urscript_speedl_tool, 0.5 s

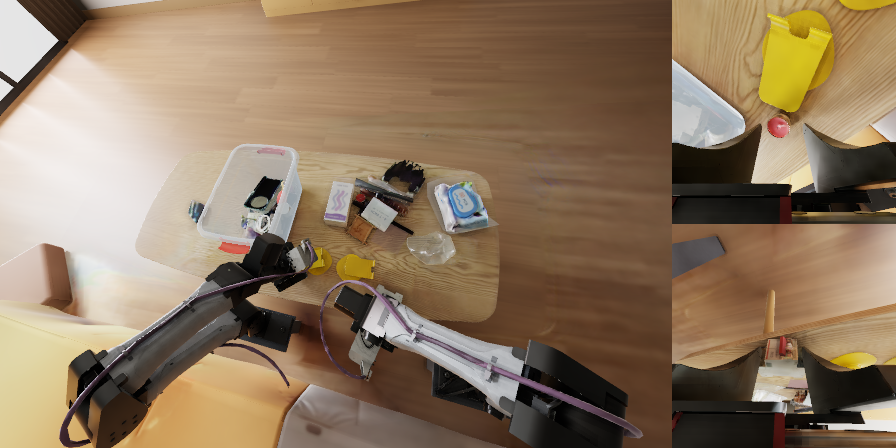R 56 705 48, 2 100 -1, -89 3 45, 61. L -225 696 176, 31 87 38, 43 22 -87, 62. Camera 728, -10 90 42, 99 11 0

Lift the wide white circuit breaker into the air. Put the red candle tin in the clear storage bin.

speedl(in_tool([-0.001, 0.000, 0.000, 0.00, 0.00, 0.00]), a=5) # right
rq_move(255) # right
speedl(in_tool([-0.001, 0.000, 0.003, 0.00, 0.00, 0.00]), a=5) # left
rq_move(255) # left
